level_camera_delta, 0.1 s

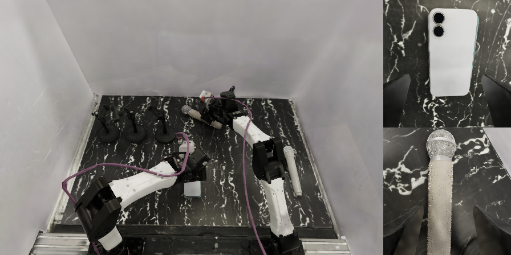R 84 858 690, -68 48 56, 50 -26 83, 62. L 4 846 342, 6 86 50, 99 -10 5, 90. Camera 943, 2 82 57, 100 -2 0

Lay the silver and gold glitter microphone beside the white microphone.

R498506501500500500499 L477464525508490497501
